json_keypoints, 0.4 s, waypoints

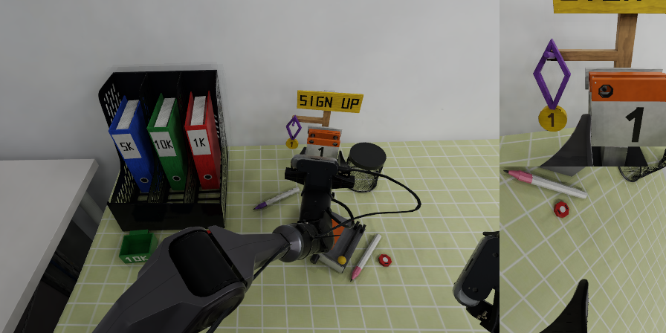R 198 -301 165, 66 -5 -75, 63 -50 59, 83. L 479 -120 117, 97 -25 -2, -25 -97 5, 72. Camera 23 24 591, 67 4 -74, 0 -100 -5
{"right": {"points": [118.5, -294.5, 254.9, 165.0, -275.4, 134.4, 230.2, -326.7, 195.4]}, "left": {"points": [362.7, -89.9, 119.9, 467.5, -164.2, 119.2, 490.3, -75.2, 115.1]}}

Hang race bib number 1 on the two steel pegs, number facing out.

{"right": {"points": [118.5, -294.5, 254.9, 165.2, -275.6, 134.6, 229.9, -326.5, 195.2]}, "left": {"points": [369.2, -91.9, 118.2, 474.8, -163.4, 117.4, 496.1, -80.2, 113.5]}}
